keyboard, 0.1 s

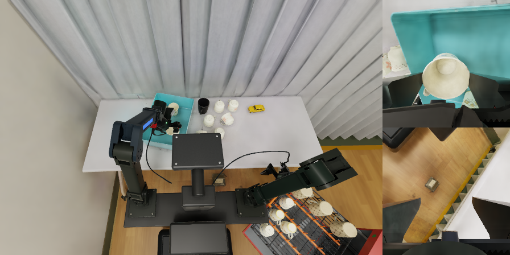R 394 938 184, -47 87 13, -59 -42 69, 83. L -107 874 446, 33 93 15, -92 28 27, 65. Camera 993, 0 88 47, 100 0 0

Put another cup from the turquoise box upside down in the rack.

R> a7 r8 w9 k1 j2 L> d1 r4 w1 i2 e1 l2 x41
